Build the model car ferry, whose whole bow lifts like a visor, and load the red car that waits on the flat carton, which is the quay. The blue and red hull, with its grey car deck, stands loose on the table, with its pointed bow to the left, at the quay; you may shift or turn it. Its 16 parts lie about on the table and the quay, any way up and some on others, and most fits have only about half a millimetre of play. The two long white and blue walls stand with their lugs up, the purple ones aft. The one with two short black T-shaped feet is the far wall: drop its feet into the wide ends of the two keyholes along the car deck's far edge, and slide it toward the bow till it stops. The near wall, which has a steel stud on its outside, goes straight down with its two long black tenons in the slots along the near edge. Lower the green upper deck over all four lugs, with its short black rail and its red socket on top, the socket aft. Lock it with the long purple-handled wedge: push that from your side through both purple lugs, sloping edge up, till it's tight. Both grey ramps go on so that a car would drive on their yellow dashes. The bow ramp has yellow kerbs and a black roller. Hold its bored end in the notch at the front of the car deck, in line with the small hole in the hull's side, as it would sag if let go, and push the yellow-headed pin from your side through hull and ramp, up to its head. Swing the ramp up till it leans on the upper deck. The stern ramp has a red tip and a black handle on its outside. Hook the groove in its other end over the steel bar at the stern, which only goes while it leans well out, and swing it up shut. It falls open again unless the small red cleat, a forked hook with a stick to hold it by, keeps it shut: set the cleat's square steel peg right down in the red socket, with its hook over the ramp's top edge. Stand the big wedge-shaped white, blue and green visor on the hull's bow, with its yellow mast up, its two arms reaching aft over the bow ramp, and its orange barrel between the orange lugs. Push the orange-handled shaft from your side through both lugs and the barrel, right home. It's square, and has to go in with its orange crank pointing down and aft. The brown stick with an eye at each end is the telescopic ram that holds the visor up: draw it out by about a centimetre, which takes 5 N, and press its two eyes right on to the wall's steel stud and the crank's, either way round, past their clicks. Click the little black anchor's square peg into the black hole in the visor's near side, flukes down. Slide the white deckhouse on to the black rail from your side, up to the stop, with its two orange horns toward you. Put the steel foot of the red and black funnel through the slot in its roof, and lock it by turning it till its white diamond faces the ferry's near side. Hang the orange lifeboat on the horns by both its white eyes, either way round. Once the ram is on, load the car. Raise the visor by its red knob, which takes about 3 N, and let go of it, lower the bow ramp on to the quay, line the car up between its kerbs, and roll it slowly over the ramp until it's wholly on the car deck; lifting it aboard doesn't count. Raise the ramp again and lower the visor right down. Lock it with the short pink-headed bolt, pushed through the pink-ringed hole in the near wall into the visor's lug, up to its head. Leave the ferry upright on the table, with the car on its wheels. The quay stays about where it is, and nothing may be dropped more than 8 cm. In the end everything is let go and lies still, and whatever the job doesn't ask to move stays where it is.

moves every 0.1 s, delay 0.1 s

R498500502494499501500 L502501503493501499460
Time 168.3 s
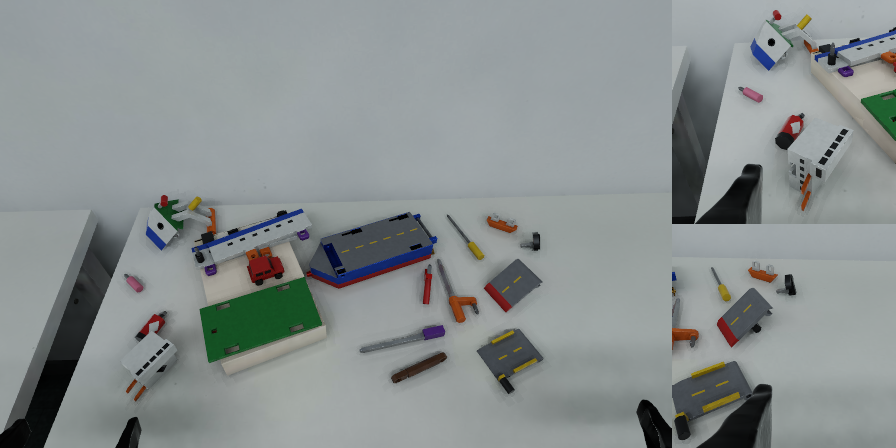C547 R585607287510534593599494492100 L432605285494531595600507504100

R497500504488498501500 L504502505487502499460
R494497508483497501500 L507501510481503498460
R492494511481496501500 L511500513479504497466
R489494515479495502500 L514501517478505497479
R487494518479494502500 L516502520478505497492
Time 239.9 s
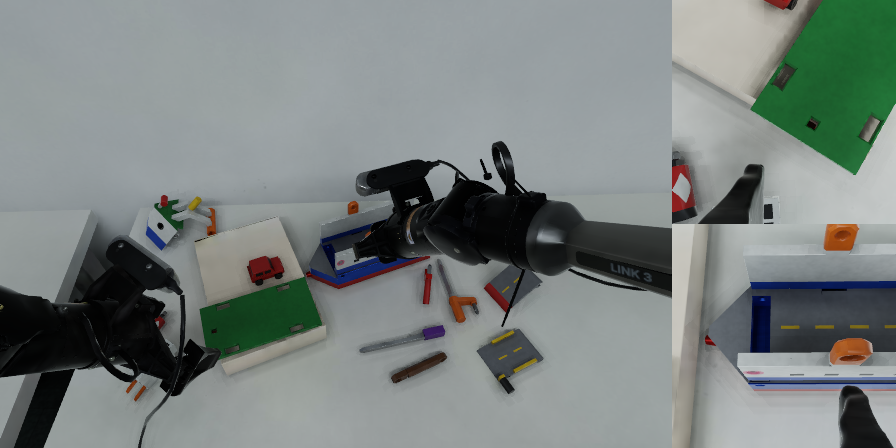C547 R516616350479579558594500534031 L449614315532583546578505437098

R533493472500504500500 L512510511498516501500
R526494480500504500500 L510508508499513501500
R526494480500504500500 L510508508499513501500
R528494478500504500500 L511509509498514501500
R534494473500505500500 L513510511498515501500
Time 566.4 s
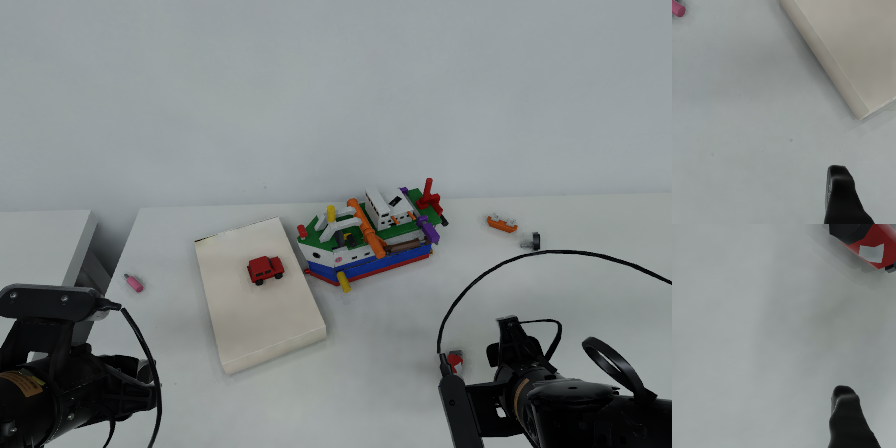C547 R547625305519581556472450582037 L441604300507580560599501487033

R491510501498481481500
R491510501498481481500
R491510502498482481500
R491510502498482480500
R491510502498481480500
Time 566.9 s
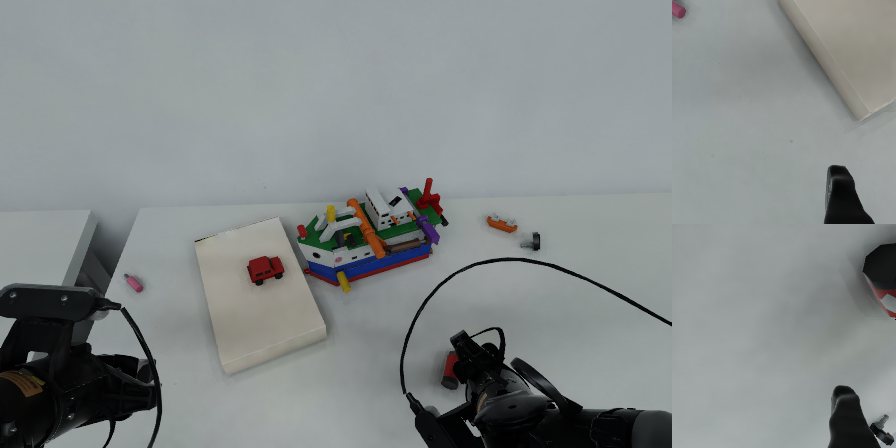C547 R541629306522578558441463572037 L441604300507579560599501487033

R491509502498481480500
R492509502498481481500
R492509502498482481500
R496506502499488486500
R497506501499489487500
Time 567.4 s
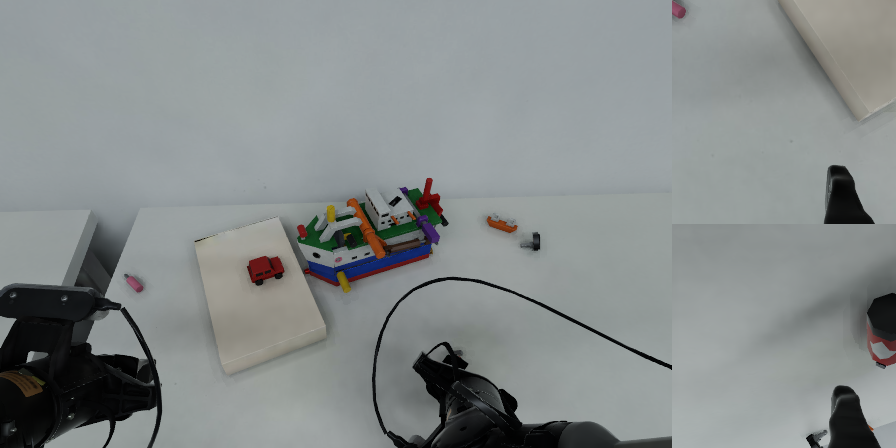C547 R536632306524575562419480555037 L441604300507579560599501487033

R498505501499490488500
R497505501499489487500
R499504501499491490500
R499504502499492490500
R498504502499491489500
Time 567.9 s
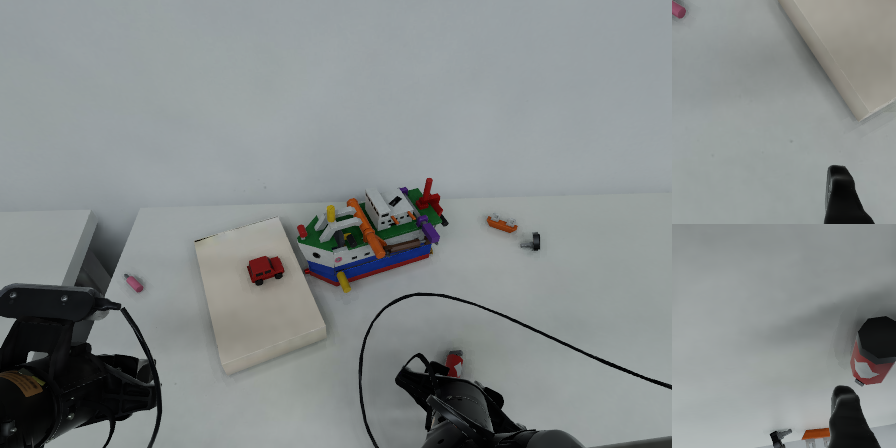C547 R533634307524573564411490545037 L441604300507579560599501487033

R497505501499490488500
R500504501500493491500
R503502501500497494500
R504500501500499496500
R505500500500499497500
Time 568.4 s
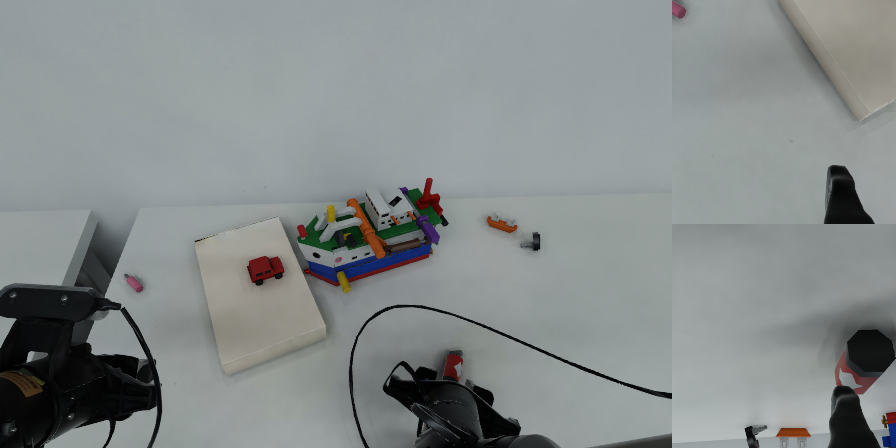C547 R531635307524572565407497537037 L441604300507579560599501487033

R505500500500500497500
R506501500500500497500
R505501500
R504501499
R504501499
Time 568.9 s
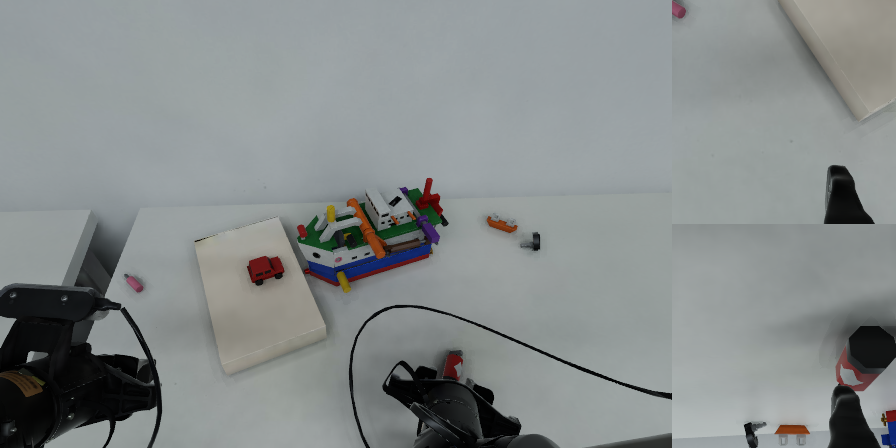C547 R532635307525571566407499537037 L441604300507579560599501487033

R503501499
R502501499
hold
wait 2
R502506505
R504510510
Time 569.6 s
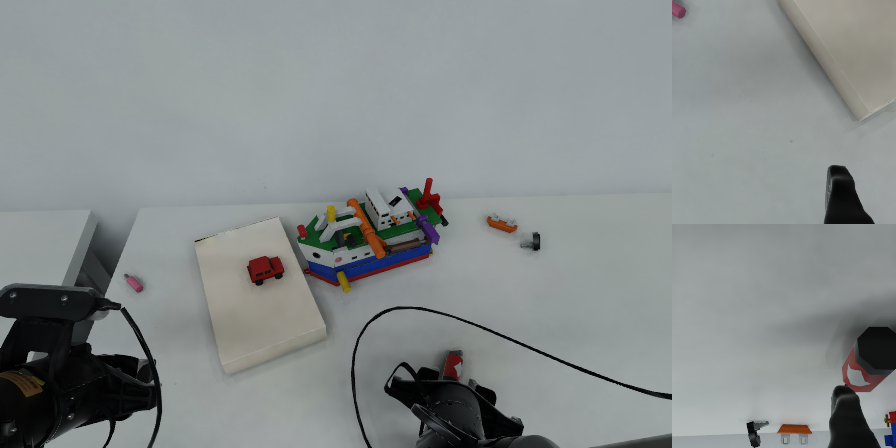C547 R532636307526571566407500537037 L441604300507579560599501487033

R504512510
R502511510
R500510509
R500509508
R499507505
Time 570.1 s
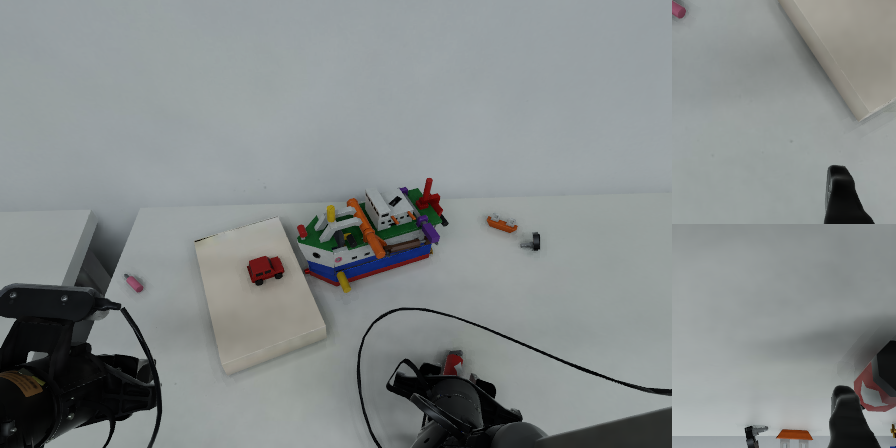C547 R535640311527570566407502536037 L441604300507579560599501487033

R499506505
R499507505
R500508506
R500507506
R499505504
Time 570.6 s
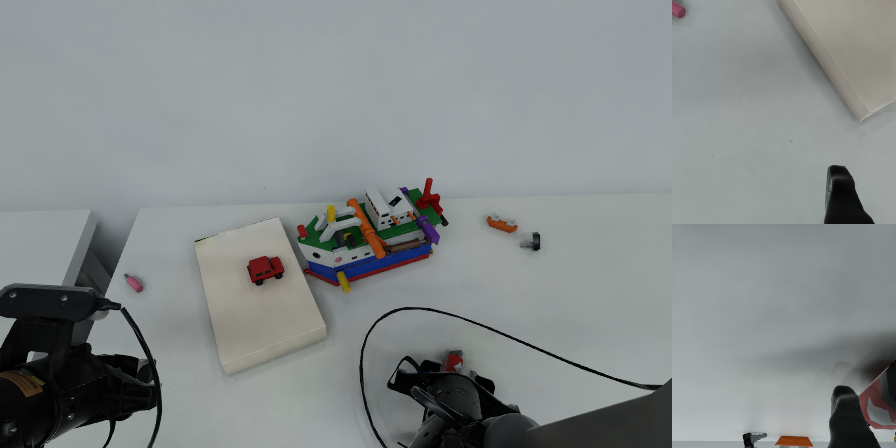C547 R535642313527570566407502536037 L441604300507579560599501487033

R498503502
R498502501
R498502501
R498502501
R498502501
R498501500
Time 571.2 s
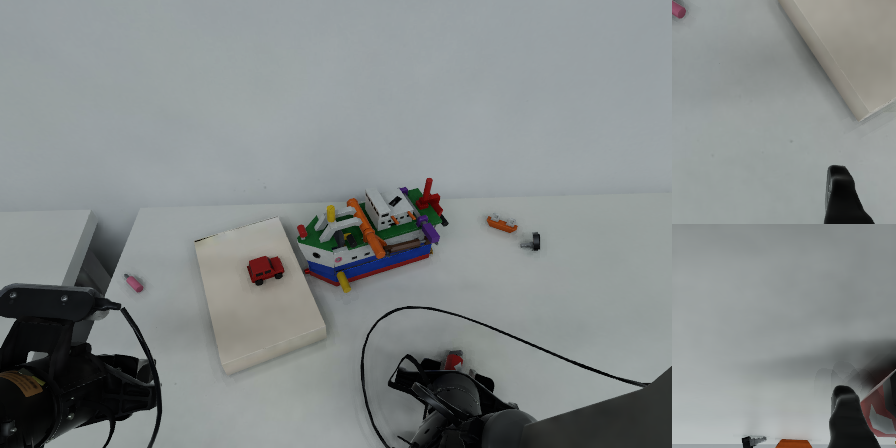C547 R535642313526571566407501536037 L441604300507579560599501487033

hold
hold
hold
hold
R499499501500501500463
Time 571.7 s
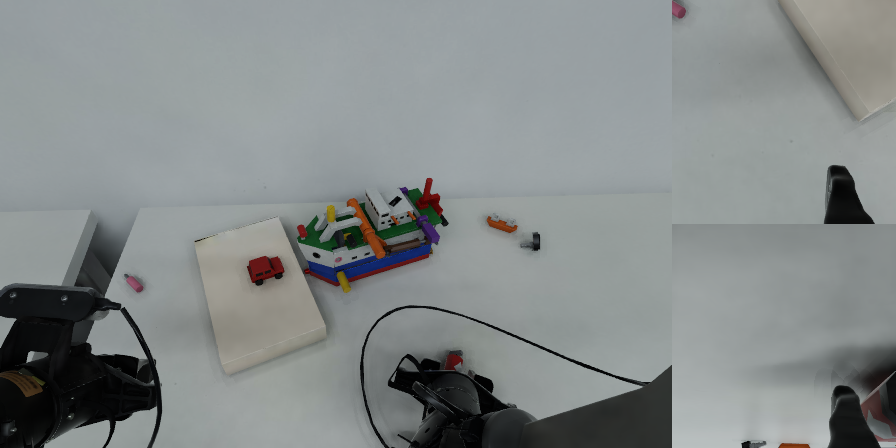C547 R535643313526571565407500536037 L441604300507579560599501487033

R499500501500501500463
R500500501500501500477
R500500500500501500480
R500500500500501500480
R500500500500501500480
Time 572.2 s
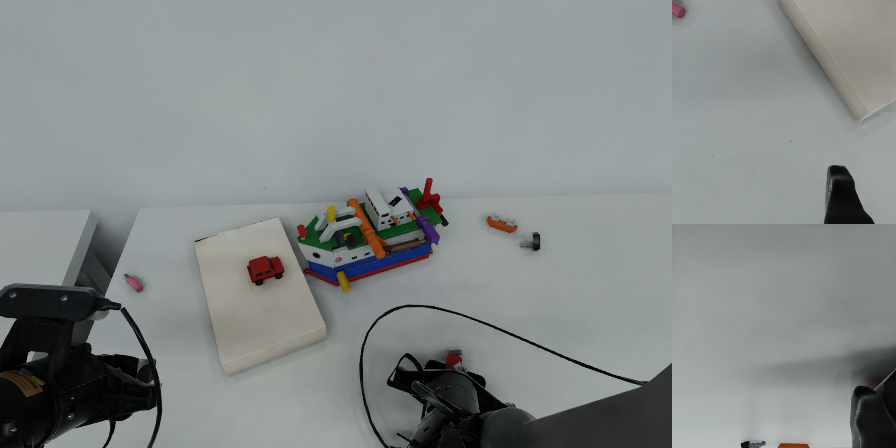C547 R535643313526571565407500537021 L441604300507579560599501487033

R501500500
hold
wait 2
R501488501501501500490
R501476502501501501490
R498469507503506507490
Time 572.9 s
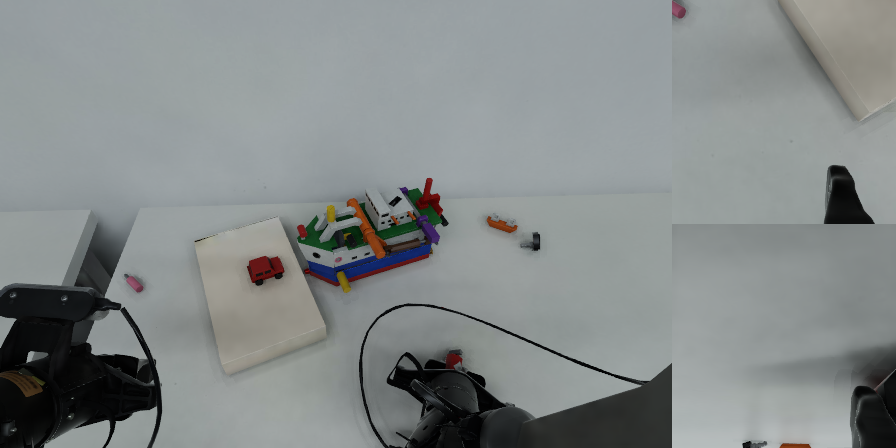C547 R535641313527571565407500538021 L441604300507579560599501487033

R496466512504510513490
R495470515505513517490
R496474516505514518490
R495477516505515519490
R493478515505515520490
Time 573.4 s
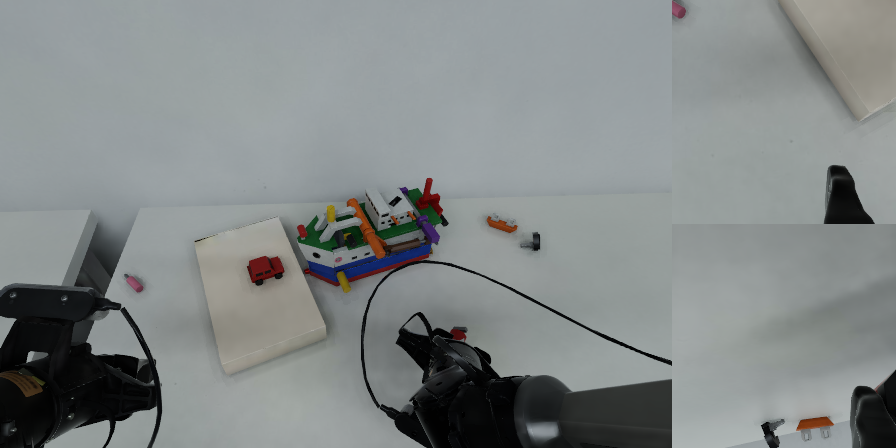C547 R534631319525572564417482553021 L441604300507579560599501487033

R492478515506515521490
R491478516506515522490
R491477516506515522490
R491477516506515522490
R491477516506515522490
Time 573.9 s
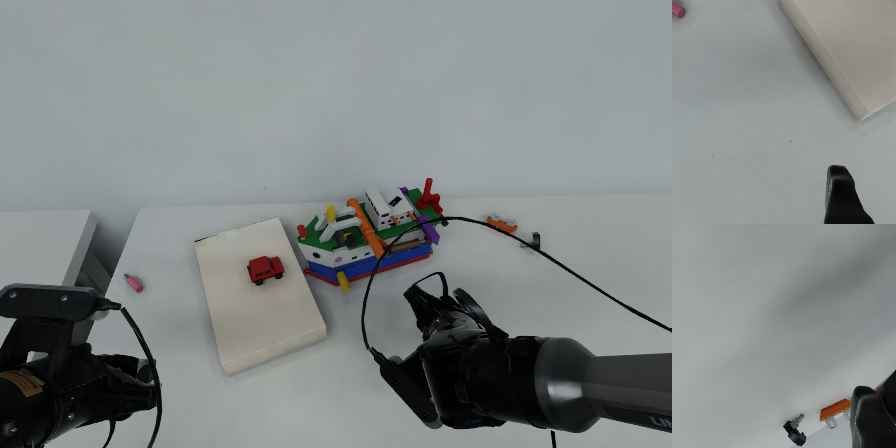C547 R533624324521573565436461566021 L441604300507579560599501487033

R491477516506515522490
R490476517506515522490
R490476517506515522490
R490476517506515522490
R491476516506515522490
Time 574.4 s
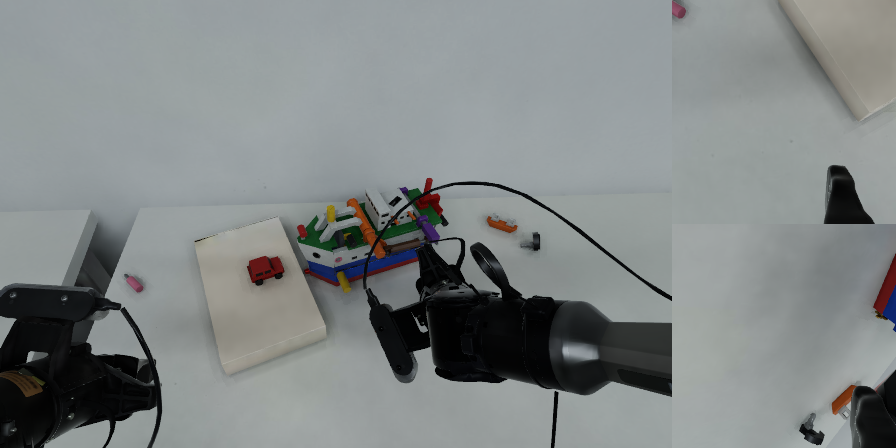C547 R531618331517574565464443574021 L441604300507579560599501487033

R491476517506515522490
R491477517506514522490
R490478518506514523490
R490479518506515523490
R489479518506515523490
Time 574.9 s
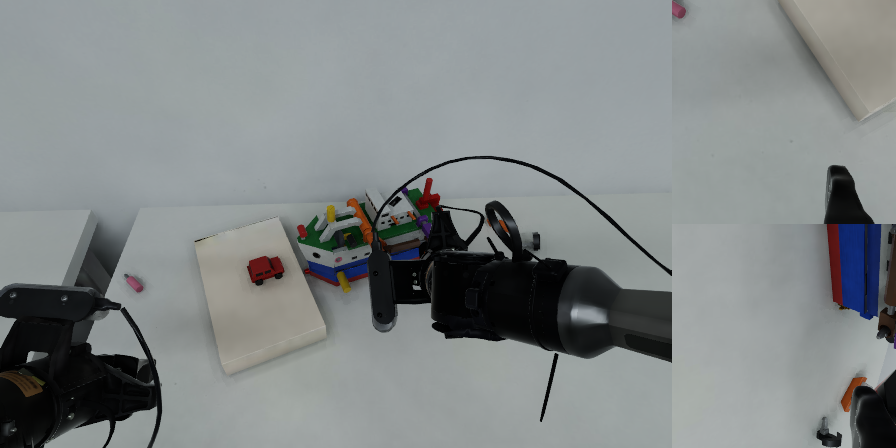C547 R530611338513573567500432574021 L441604300507579560599501487033

R490481518505515522490
R490484519505515522490
R490487519504515521490
R489488519504515522490
R489488520504515522490
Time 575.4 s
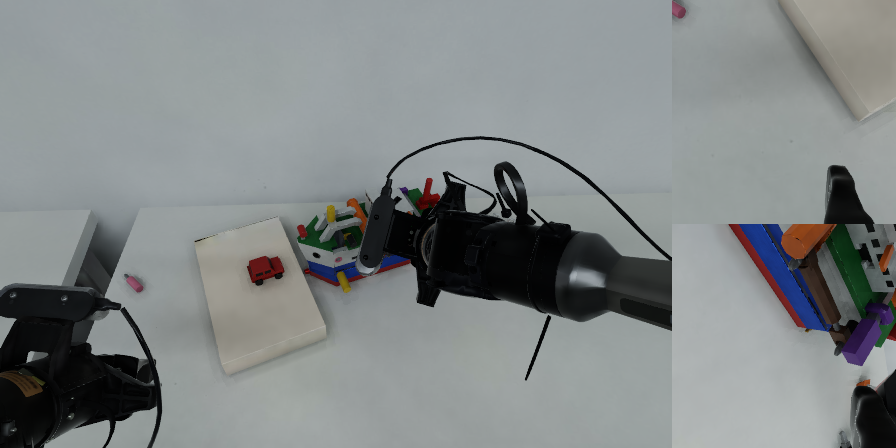C547 R528606345510572569534433566021 L441604300507579560599501487033

R489489520504514522490
R490490521503514522490
R490491521503514522490
R489491521503515522490
R488492521503515522490
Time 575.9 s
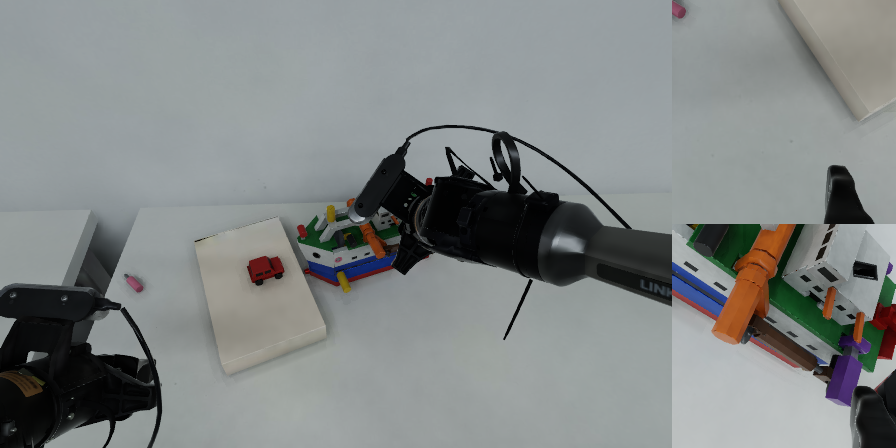C547 R526604352506572569564444553021 L441604300507579560599501487033

R488492521503515522490
R489493522503514522490
R489493522503514522490
R489493522503514522490
R489493522503514522490
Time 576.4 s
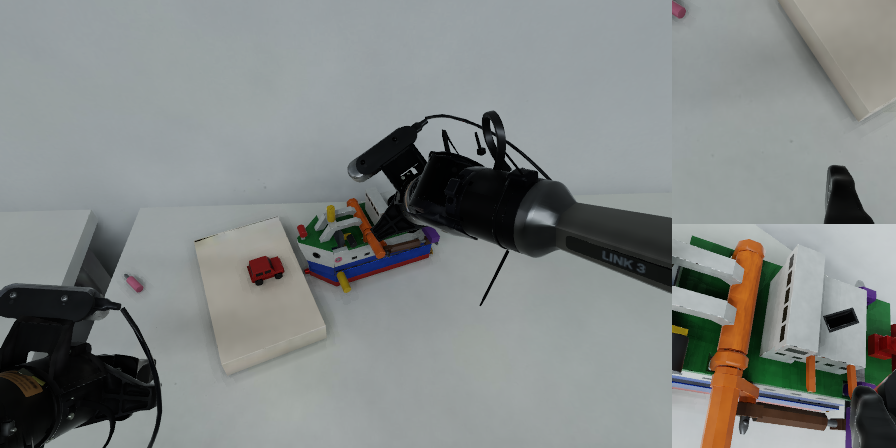C547 R523605359503572569584461537021 L441604300507579560599501487033

R489493522503514522490
R489492523503514522490
R489492522503514521490
R490492519503512519490
R491492516503509516490
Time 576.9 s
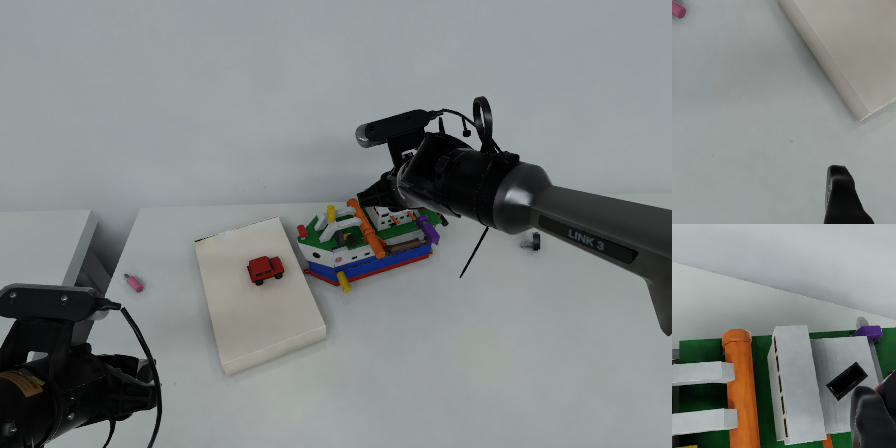C547 R521605368500572570598486514021 L441604300507579560599501487033

R493491511503505511490
R494494508503503507490
R495496507503501505490
R496498507503501505490
R497499507503501505490
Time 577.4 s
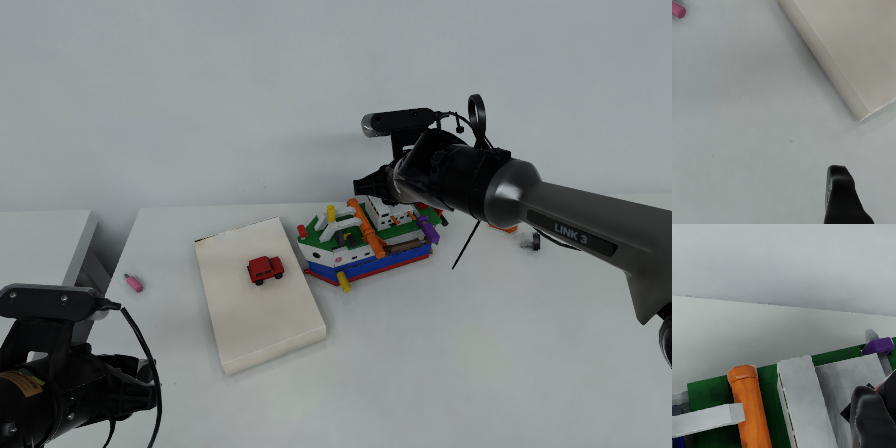C547 R520607370499572569600495507021 L441604300507579560599501487033

R498498507503500505490
R497496505503500503490
R497495504503499502490
R497495503503499501490
R497494503503498501490
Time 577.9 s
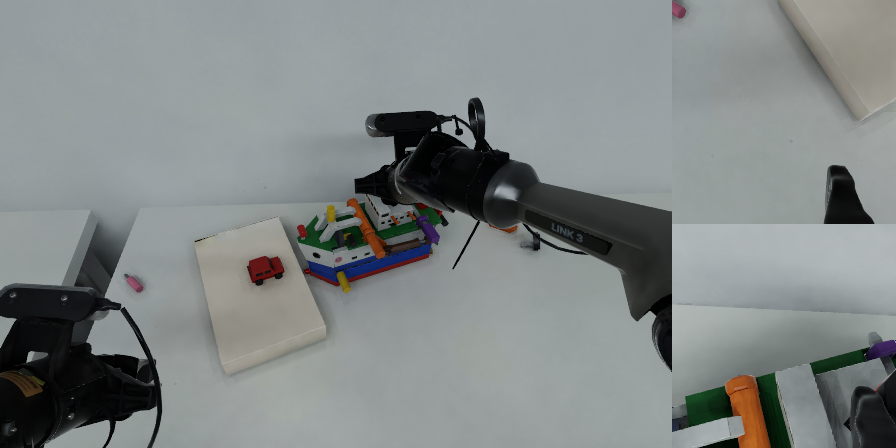C547 R520608371498572570600498505021 L441604300507579560599501487033

R496494503503498501490
R496494502503498501490
R498495502
R498496501
R499496500
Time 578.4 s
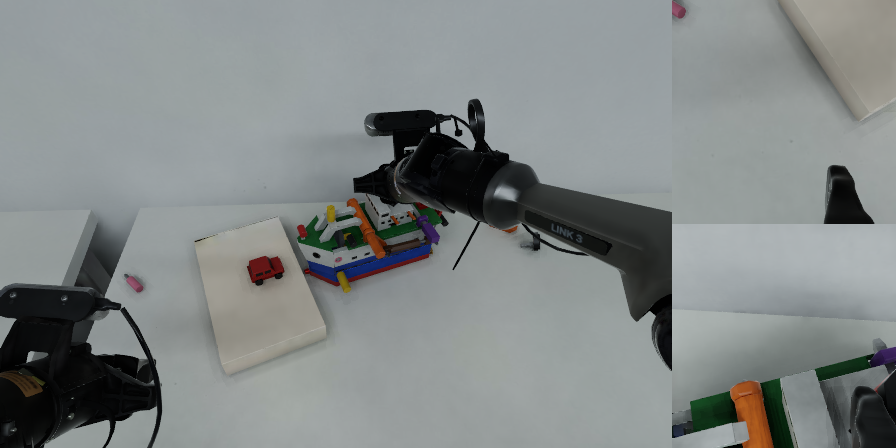C547 R519608372497570571600499506021 L441604300507579560599501487033

R500497500
R500497500
R500497500
R500497500
R500498500
hold
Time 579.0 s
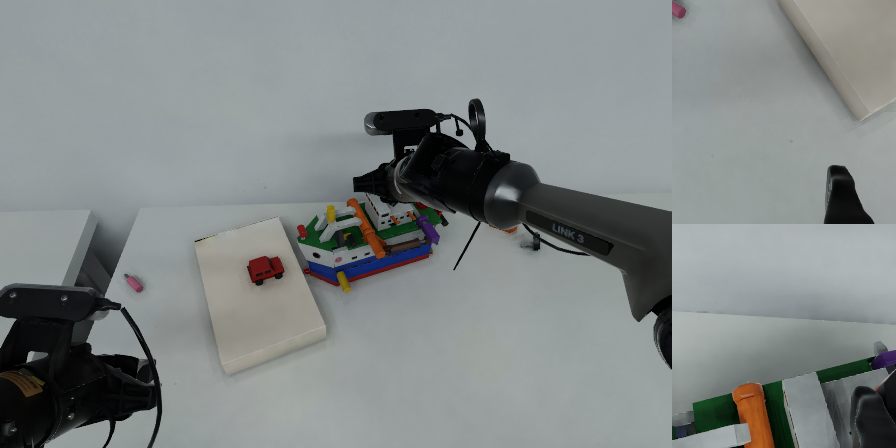C547 R519607372496570571600499506021 L441604300507579560599501487033

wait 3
R501500500
R501502500
R501503500
R500504500
R501505500
R501505500
R501506500
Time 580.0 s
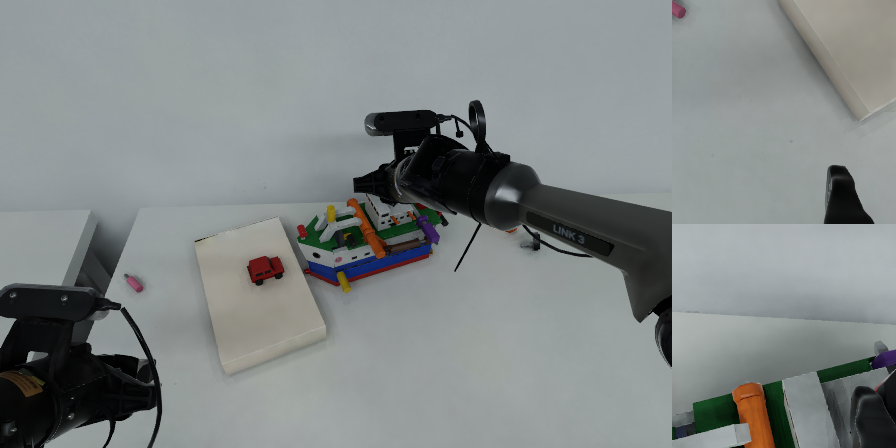C547 R519608372496570572600499506021 L441604300507579560599501487033

R500506500
R500506501
R500506501
R501506500
R501506500
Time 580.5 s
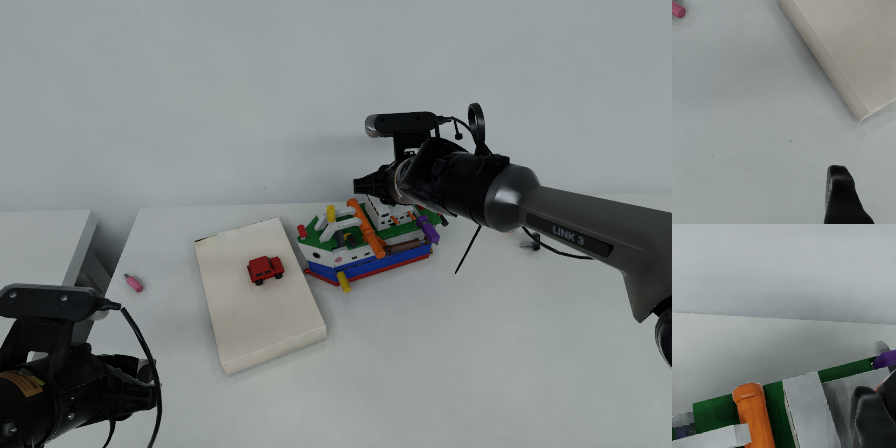C547 R519608372496569572600500506021 L441604300507579560599501487033

R501506500
R501505500
R501505500
R501505500
R501504500
R500503500
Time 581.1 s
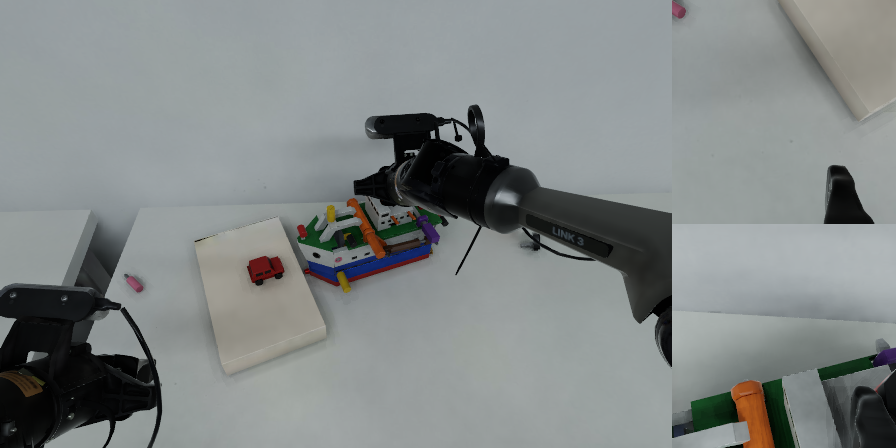C547 R520609372496569572600499506021 L441604300507579560599501487033

R500502500
hold
hold
hold
hold
hold
